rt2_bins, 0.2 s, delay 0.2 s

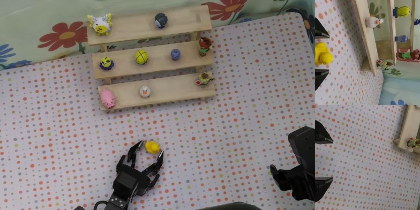R 231 -274 159, 44 11 -89, 27 -96 1, 56. L 336 22 20, 75 -60 -29, -62 -78 0, 51. Camera 155 35 1196, 24 -4 -97, -17 -99 0

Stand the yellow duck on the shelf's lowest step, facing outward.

0 129 133 126 128 128 131 121 127 129 128 128 128 128 123
